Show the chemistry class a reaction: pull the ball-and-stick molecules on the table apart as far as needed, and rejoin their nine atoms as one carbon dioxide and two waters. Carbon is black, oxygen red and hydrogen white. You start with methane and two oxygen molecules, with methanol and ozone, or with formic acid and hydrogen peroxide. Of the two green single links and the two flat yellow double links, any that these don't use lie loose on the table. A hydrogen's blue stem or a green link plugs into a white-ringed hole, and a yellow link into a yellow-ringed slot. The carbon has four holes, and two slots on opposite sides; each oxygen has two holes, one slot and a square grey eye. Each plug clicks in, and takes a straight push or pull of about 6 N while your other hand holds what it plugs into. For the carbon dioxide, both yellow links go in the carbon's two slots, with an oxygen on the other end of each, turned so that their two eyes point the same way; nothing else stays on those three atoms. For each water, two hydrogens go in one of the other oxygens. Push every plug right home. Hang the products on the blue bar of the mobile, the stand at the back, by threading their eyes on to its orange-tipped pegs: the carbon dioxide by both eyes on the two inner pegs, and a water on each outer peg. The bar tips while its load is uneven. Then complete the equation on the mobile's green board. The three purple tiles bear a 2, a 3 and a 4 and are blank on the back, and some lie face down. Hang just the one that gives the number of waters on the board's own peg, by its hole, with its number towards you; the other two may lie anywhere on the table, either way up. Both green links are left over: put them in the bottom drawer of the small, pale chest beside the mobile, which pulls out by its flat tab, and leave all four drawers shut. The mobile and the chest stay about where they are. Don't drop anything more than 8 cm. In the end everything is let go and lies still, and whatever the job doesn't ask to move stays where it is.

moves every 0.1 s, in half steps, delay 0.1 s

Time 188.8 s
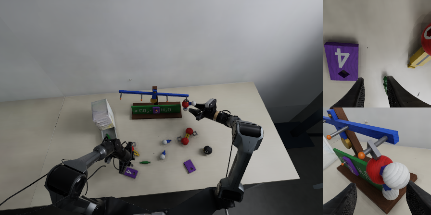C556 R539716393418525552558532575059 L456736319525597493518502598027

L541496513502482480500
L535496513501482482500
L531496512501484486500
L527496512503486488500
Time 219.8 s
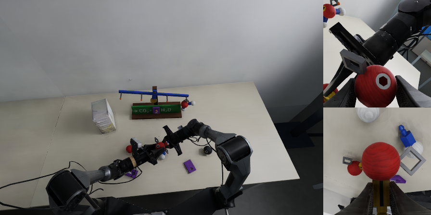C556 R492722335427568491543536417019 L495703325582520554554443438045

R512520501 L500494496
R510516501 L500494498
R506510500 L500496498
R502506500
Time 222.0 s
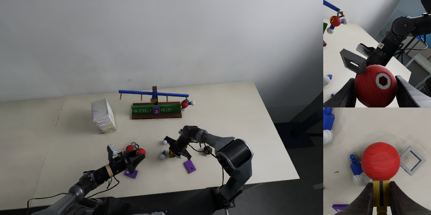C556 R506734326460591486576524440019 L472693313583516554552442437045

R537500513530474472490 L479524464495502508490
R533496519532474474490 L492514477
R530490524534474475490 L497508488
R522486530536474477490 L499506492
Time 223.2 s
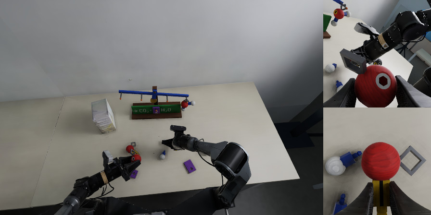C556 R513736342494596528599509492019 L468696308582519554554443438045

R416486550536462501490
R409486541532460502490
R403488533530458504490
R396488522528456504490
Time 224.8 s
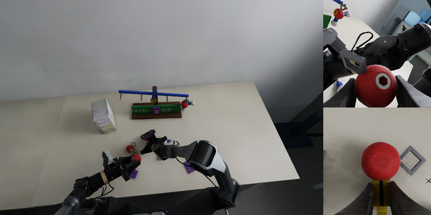C556 R476743349466581548583502556019 L468696308582519554554443438045

R484504499
R486506499
R486504499
R486498497
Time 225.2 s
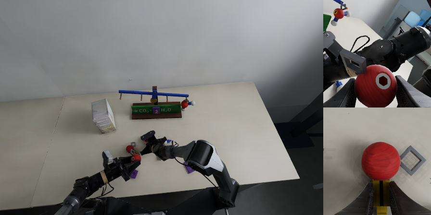C556 R476745349465581548583502556019 L468696308582519554554443438045

R488498497
R490498497502498502516
R490498497502496500516
R490498497502496500512
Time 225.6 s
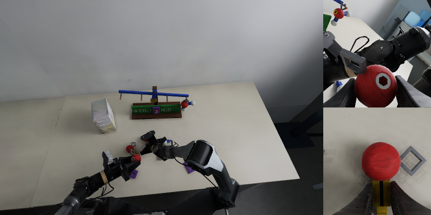C556 R475746349465580548583503556032 L468696308582519554554443438045

R492496497
R494494500
R496494502
R496494502
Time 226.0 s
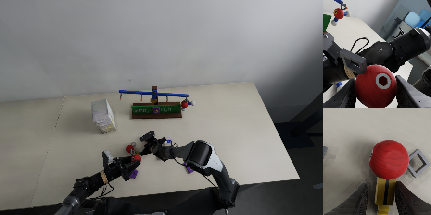C556 R475746349464580548582502557033 L468696308582519554554443438045

R498496502
R498496502
R498496502
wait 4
R505488492
R509476485
R522458474500504500500
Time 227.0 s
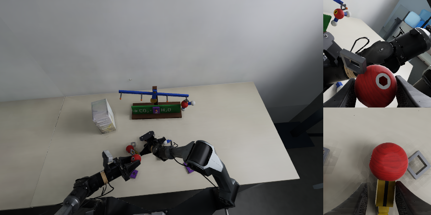C556 R474744349463580548582502558033 L468696308582519554554443438045

R537450467498508500500
R546462481496520498511
R550476500494532498511
R553490510490540497506
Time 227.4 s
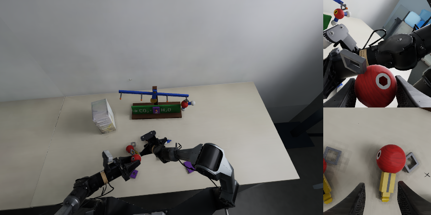C556 R477736345464579550585505553041 L468696308582519554554443438045

R553496512488544499500
R549496510486544499500
R546496506484546499500
R546500500480544498500
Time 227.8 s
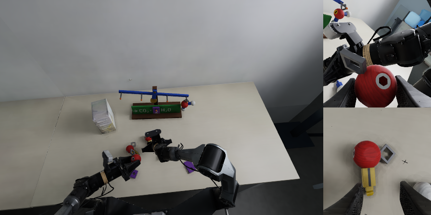C556 R484735345476583551594508532044 L468696308582519554554443438045

R547502494478544498500
R545504483476542498500
R542504477474542498500
R537506467470538500500
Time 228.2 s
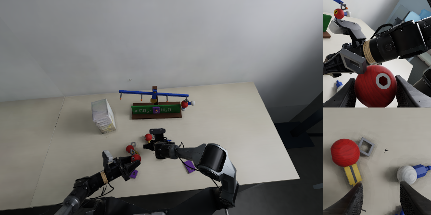C556 R489735343488588546599510508044 L468696308582519554554443438045

R533506460468536500500
R526504452466534499500
R522502452466532501500
R517502463474522500500
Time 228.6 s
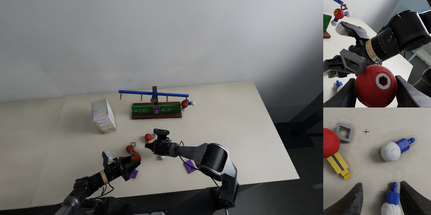C556 R492735336495595532599510487044 L468696308582519554554443438045

R511500467478518500500
R508498471480514500500
R506498472482512501500
R506498476484510501500
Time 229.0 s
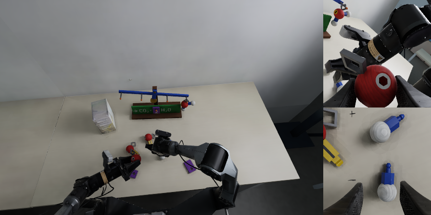C556 R493735331496598520597508476044 L468696308582519554554443438045

R506498480486510501500
R506498480488508501500
R506498480488508499500
R505496482488508499500
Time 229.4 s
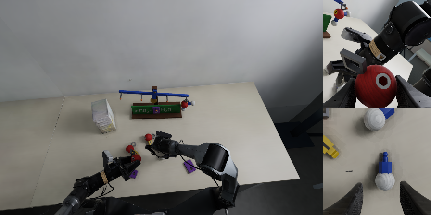C556 R492734327496599514595508471044 L468696308582519554554443438045

R505498486490506499500
R507500490494504500500
R506500496
R508500499
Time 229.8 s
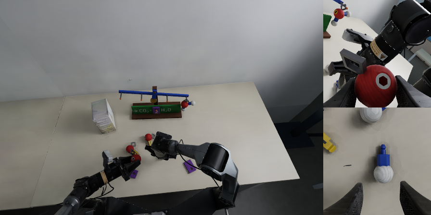C556 R492734325496599510595507469044 L468696308582519554554443438045

R508500499
R508500499
R508502499
R506502498
R504502498
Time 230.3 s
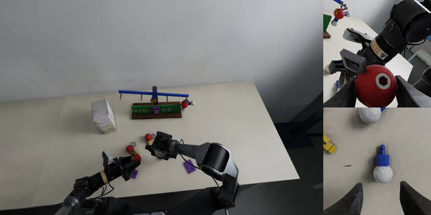C556 R492734325496599510594507468044 L468696308582519554554443438045

R504502498
hold
hold
R502520500
R502534502
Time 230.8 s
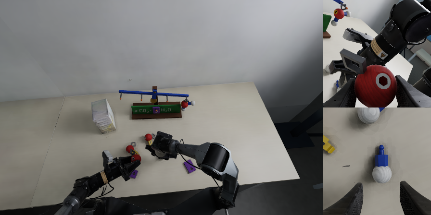C556 R493734325497600509594506468044 L468696308582519554554443438045

R500540506
R497534508
R495530508502502500500
R498528506
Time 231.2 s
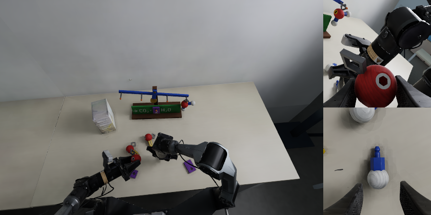C556 R494738325497600508594505467044 L468696308582519554554443438045

R498530506
R498528506
R497524508
R497524508
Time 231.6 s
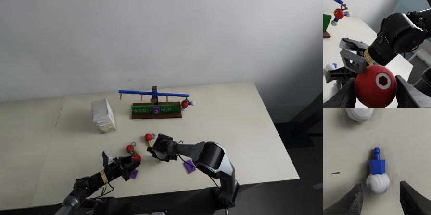C556 R494742325498600508594505467044 L468696308582519554554443438045

R497524508
R499520508
R500514506
R500510506
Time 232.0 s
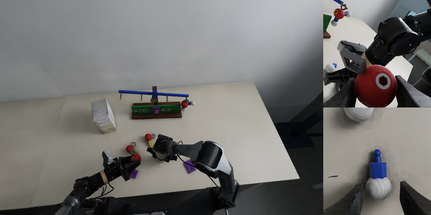C556 R494744326498600508594505467044 L468696308582519554554443438045

R498510506
R498510506
R498508506
R498506504
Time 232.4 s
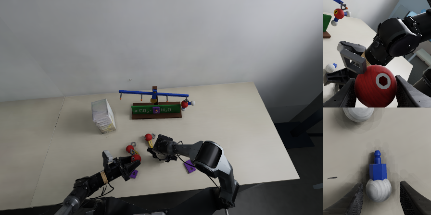C556 R494744326498600509594505467044 L468696308582519554554443438045

R500504502
hold
hold
R500500500500500498460
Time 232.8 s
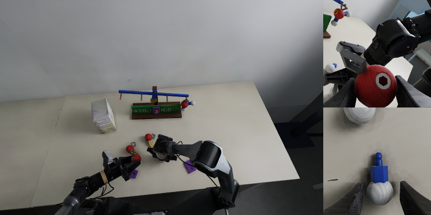C556 R494745326498600509594506467044 L468696308582519554554443438045

R500500500500500498460
R500500500500500500471
R498498500500498500472
R498500500500498500472
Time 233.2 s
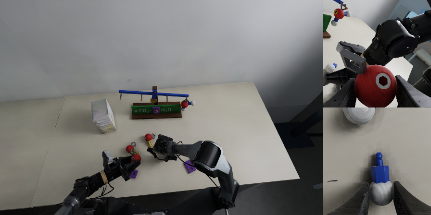C556 R494745326498600510594505467029 L468696308582519554554443438045

R498500500500500500472
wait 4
R500484500 L495500510500494500490
R500470502 L491500517498492500490
R498456506502490500490 L479500539496482500490
R497444510506482502490 L470498554494474498490
R497456518510470503490 L461502567490466497490
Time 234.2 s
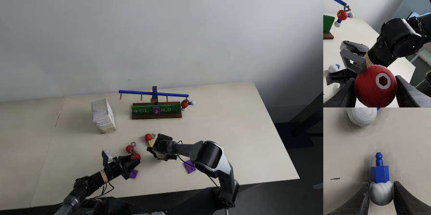C556 R494742327498599510595505469029 L467695311580520557557443441045

R494470524512462503490 L454506573488462497490
R494480528514456503490 L450510572488460499490
R494484530516454503490 L449512568486460499490
R494486528516452503490 L447514562486462499490
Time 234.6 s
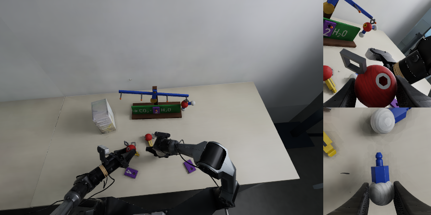C556 R493739330495599514599507490029 L461696322567523570566439457045

R496488526516452503490 L447518558484464499490
R496488526516454501490 L448520552482464499490
R494486526518454501490 L448524548482464499490
R494484524518454501490 L446528544480466498490
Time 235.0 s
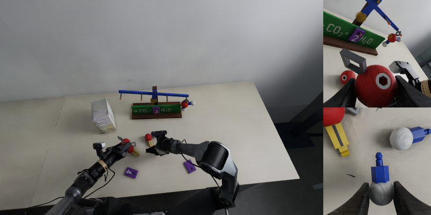C556 R492738334490598519598507516029 L453699331552531580572435478045

R492484523518454501490 L449528540480468496490
R492484521520454500490 L449530534480468496490
R492484521520454500490 L450534530478466496490
R492482519520454500490 L450536526476468496490
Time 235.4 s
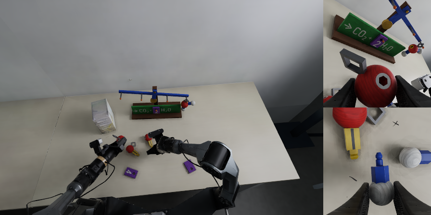C556 R491737338484596525590503544029 L444704338536540584573432501045

R492480519520454500490 L452538522476470496490
R493480517520454500490 L457538515474470496490
R491480517522454500490 L457540513474470494490
R491480515522454498490 L461542507472472494490
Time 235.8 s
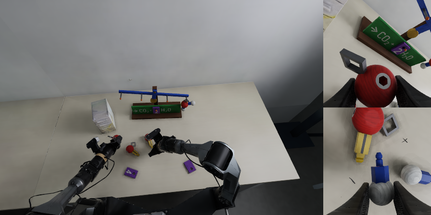C556 R490736341479593529575497566029 L437710341523551583569432523045

R491480513522456498490 L466544503472474494490
R491478513522456498490 L470544500473474492490
R491478513522456498490 L472544496473474492490
R489478511524456498490 L477544490471474492490
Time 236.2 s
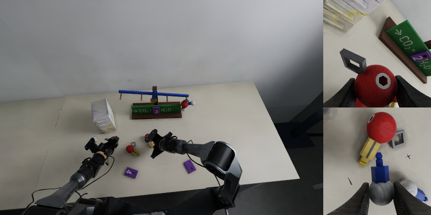C556 R489735343474591532559489580029 L433716342515561578563434541045

R489478509524456498490 L481544487471476492490
R489478509524456496490 L485544483471478490490
R489476507526456496490 L489544481469480490490
R489476507526458496490 L496542480469480488490
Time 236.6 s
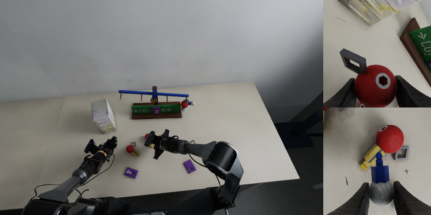C556 R488733344469588535537478590029 L430723340508573568553439559045

R490476505526458498490 L498542476469480486490
R490476505526458498490 L502540474469480486490
R490476503526458496490 L506540470467482483490
R488474501526458496490 L512538469467484483490
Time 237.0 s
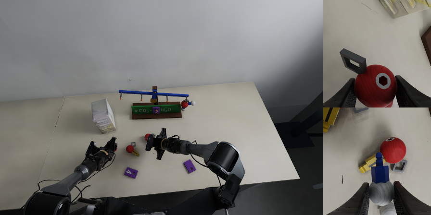C556 R486732345463585538514465593029 L429729337506583556541447574045

R490474499526458496490 L516536469467486483490
R490474499528458498490 L521532467469484482490
R490474499528460498490 L523530466469486482490
R490474497528460498490 L529526466469486480490
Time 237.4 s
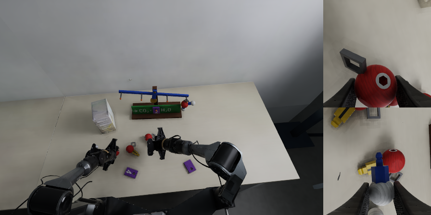C556 R484729346456581539487451586029 L433734332511591540527458587045

R488474495528460496490 L533524466467488479490
R490474493528460496490 L537520465467488479490
R490474493530460498490 L541518465468488477490
R491474491530460498490 L545514465470488478490
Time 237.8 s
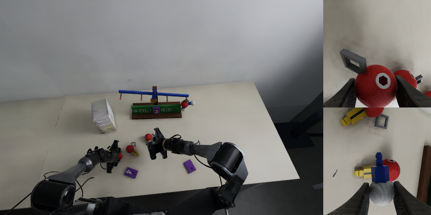C556 R482727345451577540469442575029 L437737328518594528518469593045

R491474491530460498490 L547512465470488476490
R491472489530464498490 L551506468470488474490
R491472489530464498490 L553504468470490474490
R491474487532462498490 L557498468470492472490
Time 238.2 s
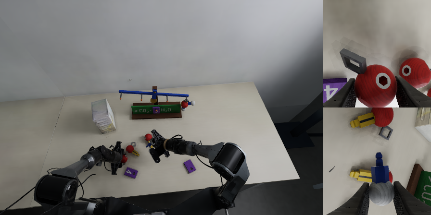C556 R480725344444573539452433556029 L444738324529595516507481598045

R493474487530464500490 L558496470472492472490
R493474485532464500490 L560490475472492470490
R493474483532464500490 L562486477472492468490
R493472481532464498490 L562482481474494468490
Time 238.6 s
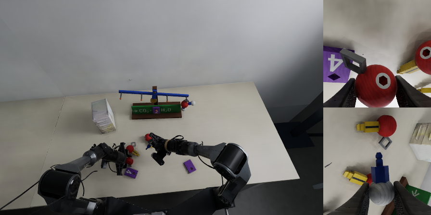C556 R478722342438568538440427533029 L453736321542591505499495600045

R493472481532464500490 L564478481474494468490
R495474482532466500490 L561474485476494468490
R495476482530468502490 L557474486478494468490
R497478486524476502490 L545478489484496475490
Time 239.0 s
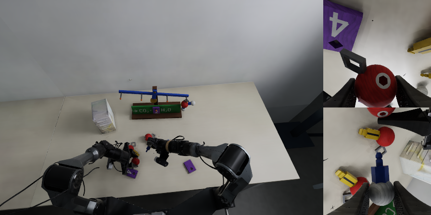C556 R477720339431564536434425508029 L462733320556582496495508600045

R497482486518484503490 L537480491488498479490
R497484486512488503490 L531482492489498481490
R497486486510492505490 L527484494489498483490
R495486488506494506490 L525484494491498485490
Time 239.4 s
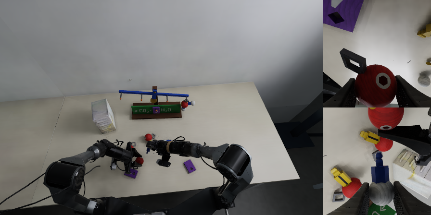C556 R476719337429561534433426493029 L467730320565576493493514599045

R495486490506494504490 L523486494491498485490
R493488487504496506490 L523486494491500487490
R493492485502498506490 L523486494491500487490
R493492485 L519488493493500487490
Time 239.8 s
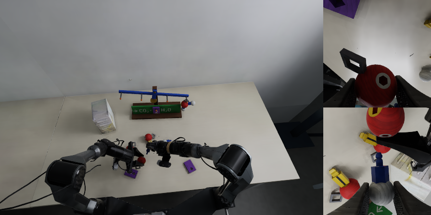C556 R476719336427560534434426489029 L470728320569572492493518598045

R495492490 L513490493495500490490
R496492494 L509494493496500494490
R498492496 L507496492496500496490
R498492496 L505498492
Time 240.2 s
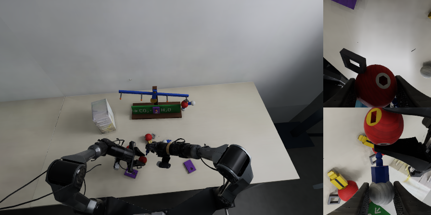C556 R475719335427559534434426488029 L472727320571570492493519598045

R498492496 L505498492
R498492496 L505498492
R498492498 L502500494
R500494500 L500502494
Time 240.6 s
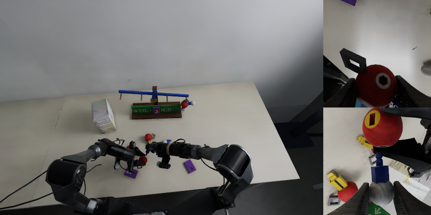C556 R475719335426559533435425489029 L472726320572569491493520598045

R500496500 L500502496
hold
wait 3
R496502498498502502490
R492504495496504504490
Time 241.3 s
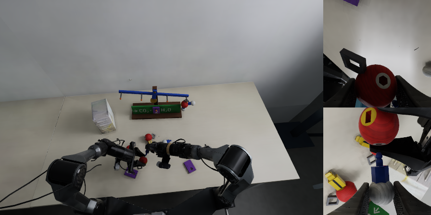C556 R475718334426558534436424489029 L472727319572568491493521598045

R492504493
R494506494
R498508496
R500510498
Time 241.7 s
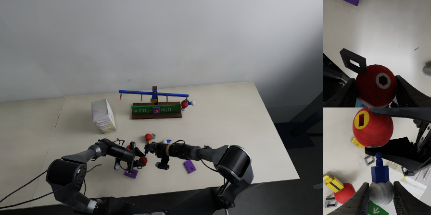C556 R474717334425557534437423491029 L472727319572568491493521598045

R500508498
R500508498
R500508498
R498508498
R498506500
hold
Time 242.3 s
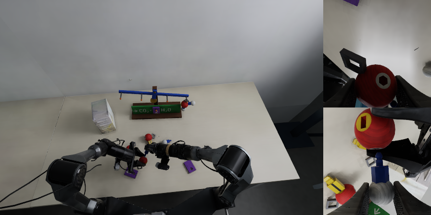C556 R474718333425557534437423491029 L472727319572568491493521598045

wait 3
R500500500
R498502498
R498504496
R498504496
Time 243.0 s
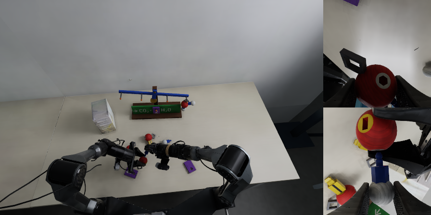C556 R474719333426558534437423491029 L472727319572568491493521598045

R498504494
R499506492
R498506494
R500506496
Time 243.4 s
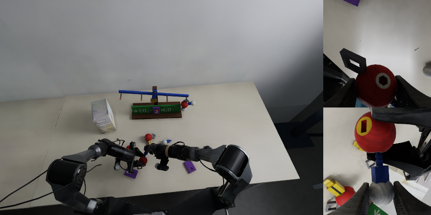C556 R473719333425557534437423491029 L472727319572568490493521598045

R500504496
R500504494
R500504494
R500504494
